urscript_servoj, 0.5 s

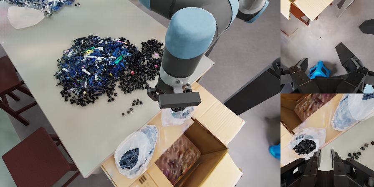R joints -172 -50 53 -93 -90 -46, 737 -14 92, 0 0 -100, 80 -60 0, 21. L joints -205 -114 98 -72 -90 18, 326 247 284, -2 0 -100, -68 -73 1, 85. Camera 938 85 552, -30 -34 -89, -75 66 0
servoj([-3.0083, -0.8800, 0.9309, -1.6213, -1.5685, -0.7957]) # right
rq_move(193) # right
servoj([-3.5697, -1.9936, 1.7019, -1.2639, -1.5752, 0.3209]) # left
rq_move(0) # left

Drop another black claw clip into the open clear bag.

servoj([-3.0853, -0.5706, 0.4361, -1.4372, -1.5686, -0.5983]) # right
